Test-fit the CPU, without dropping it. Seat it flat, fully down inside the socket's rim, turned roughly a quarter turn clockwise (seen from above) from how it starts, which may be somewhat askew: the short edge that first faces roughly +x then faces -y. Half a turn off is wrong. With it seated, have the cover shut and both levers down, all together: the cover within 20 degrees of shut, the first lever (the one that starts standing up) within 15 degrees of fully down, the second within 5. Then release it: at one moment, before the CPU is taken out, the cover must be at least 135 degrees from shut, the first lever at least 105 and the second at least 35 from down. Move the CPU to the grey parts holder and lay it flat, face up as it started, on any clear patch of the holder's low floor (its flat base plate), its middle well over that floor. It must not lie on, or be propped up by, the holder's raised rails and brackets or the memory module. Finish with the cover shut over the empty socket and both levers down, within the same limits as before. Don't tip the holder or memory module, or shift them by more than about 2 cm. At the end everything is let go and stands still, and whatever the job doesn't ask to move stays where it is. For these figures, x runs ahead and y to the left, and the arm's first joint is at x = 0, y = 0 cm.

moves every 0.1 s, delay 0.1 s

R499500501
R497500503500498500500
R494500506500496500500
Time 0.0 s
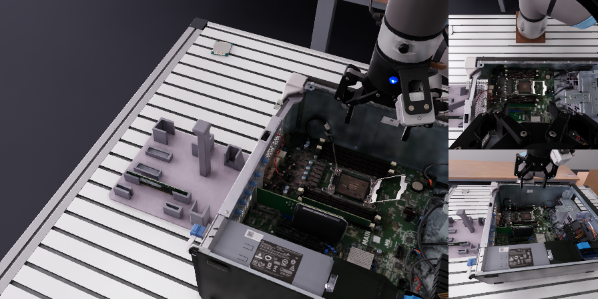C550 R563650389503600507591501458088

R489500510499494499500
R485501515499491499500
R481501519498489499500
R478501523498486499500
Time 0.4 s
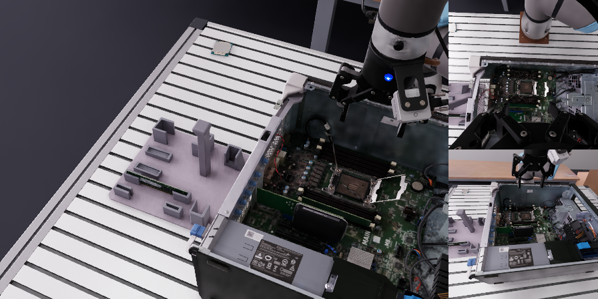C550 R560650391503600507593500463088

R475501528498484499500
R473501531498482499500
R472502535497480499500
R471502538497478499500
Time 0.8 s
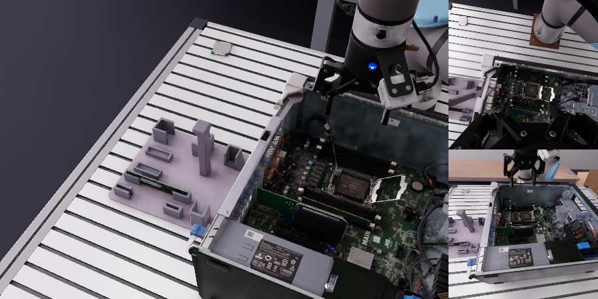C550 R555651398503600506597499475088

R471503541497477499500
R472503543497476499500
R473503544497476500500
R475503545497475500500
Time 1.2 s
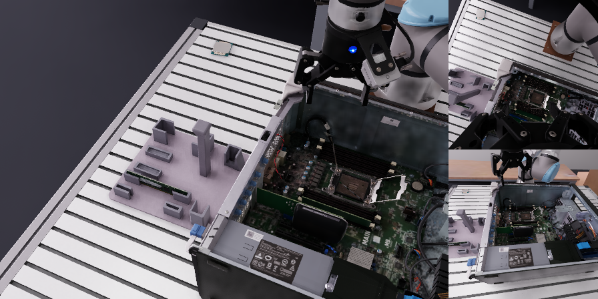C550 R548651407503600504600497494088

R477503546497475500500
R479503546498475500500
R481504545498476501500
R484504544498477501500
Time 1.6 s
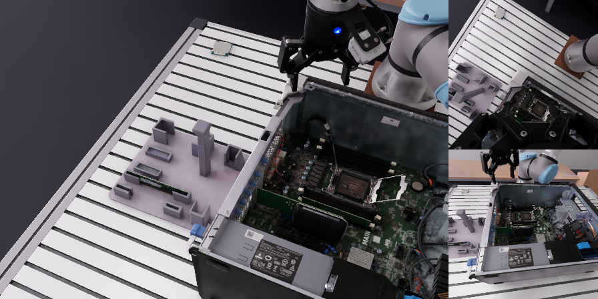C550 R542652418502600502599497515088

R486504542498478501500
R488504540498479501500
R490503537499480501500
R492503533499482501500
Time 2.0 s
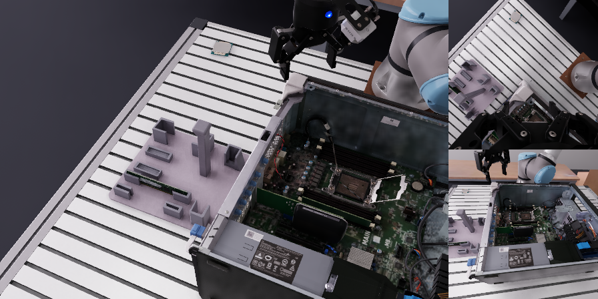C550 R539653428501600501594498533088

R494503529499484501500
R495503525499487501500
R497502520499489501500
R498502515500492501500
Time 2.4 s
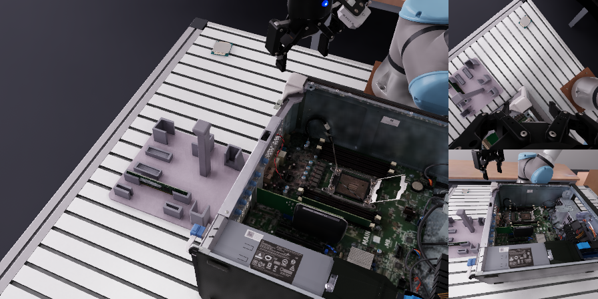C550 R537654435501600500589499546088

R499501509500495501500
R499501506
R499500503
R499500502
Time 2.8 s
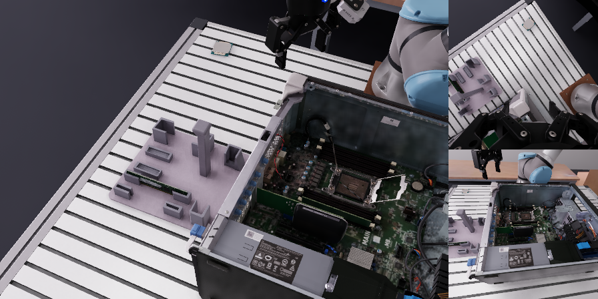C550 R537654438500600500586500551088

hold
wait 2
R498500502
R493502505500498500500
R485505510500495500500
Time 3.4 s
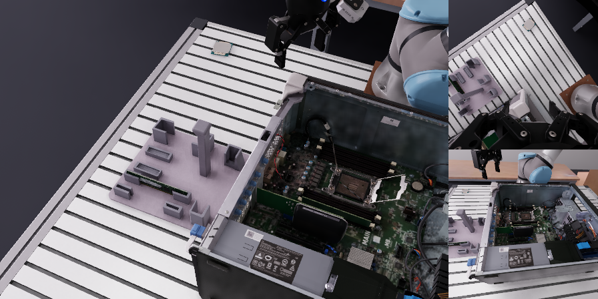C550 R537654438500600500586500551088

R475510518500492499500
R464514526500488500500
R455518535500485500500
R448524544500482500500
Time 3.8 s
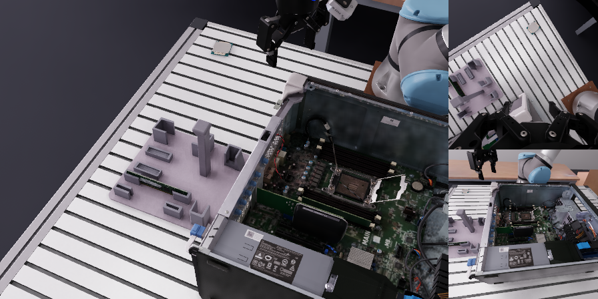C550 R531656442500600500583500556088

R444529553500479500500
R442534562500477500500
R442539570500476500500
R444544577500475500500
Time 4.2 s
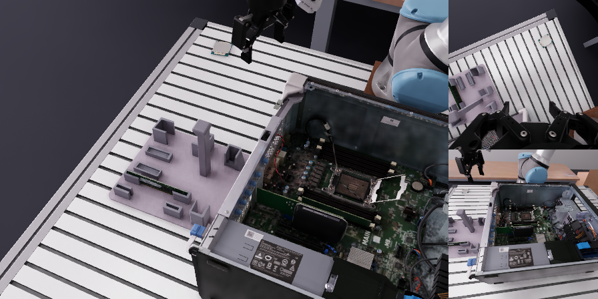C550 R519663454500600500572500569088

R449548583500474500500
R455552586500474500500
R462554588500474500500
R469555587500475500500
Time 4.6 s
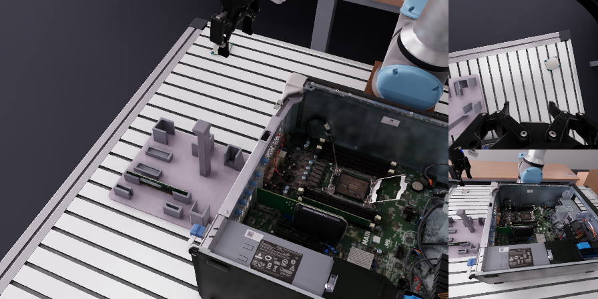C550 R506674473500600500556500583088

R476554584500476500500
R483552578500478500500
R489548570500480500500
R494542561500483500500
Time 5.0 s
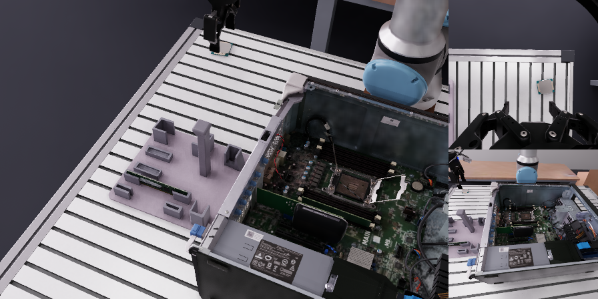C550 R500687493500600500538500592088

R497535549500486500500
R498525536500490500500
R499516523500494500500
R499509513500496500500
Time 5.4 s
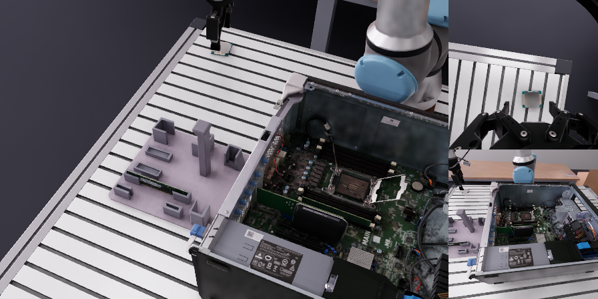C550 R499695506500600500527500596088

R499505506
R499503503
R499501501
R500501501
